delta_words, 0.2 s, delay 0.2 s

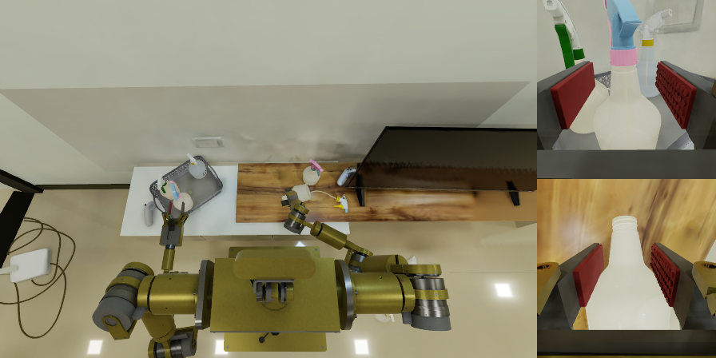R 81 1352 470, -8 89 44, -27 -45 85, 43. L -474 1288 416, 0 4 100, 100 5 0, 53. Camera 1410, -2 92 39, 100 2 0

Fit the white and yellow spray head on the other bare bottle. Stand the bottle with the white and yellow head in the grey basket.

R right 2 up 18 near 5 tipaway 0 open 2 L right 0 open 2
